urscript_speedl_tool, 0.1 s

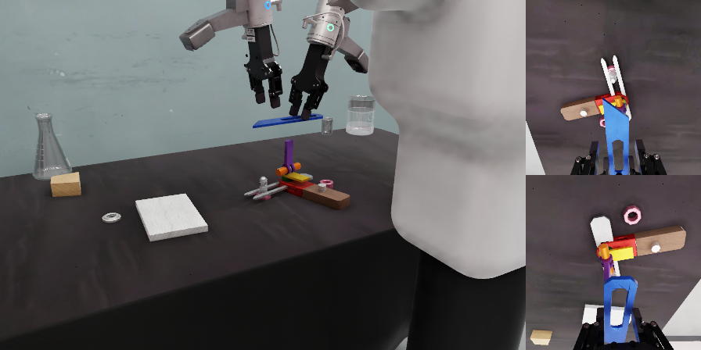R 77 197 938, -29 94 -19, 54 0 -84, 34. L 8 166 893, 14 98 10, -54 -1 84, 45. Camera 366, 0 34 94, 100 0 0

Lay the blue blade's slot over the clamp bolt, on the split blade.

speedl(in_tool([0.000, 0.000, 0.000, 0.00, 0.00, 0.00]), a=5) # right
rq_move(255) # right
speedl(in_tool([0.002, 0.008, 0.053, 0.00, 0.00, 0.00]), a=5) # left
rq_move(90) # left
